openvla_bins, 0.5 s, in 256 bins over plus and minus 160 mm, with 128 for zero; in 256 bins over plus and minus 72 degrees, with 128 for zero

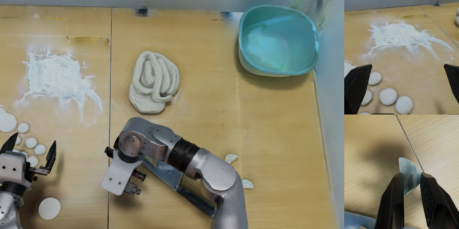R -127 159 762, -33 68 66, -91 -42 -2, 15. L -313 59 729, 14 -82 56, 97 22 8, 82. Camera 839, 15 -24 -96

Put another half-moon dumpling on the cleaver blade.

163 107 140 118 143 193 44 128 128 128 128 128 128 255
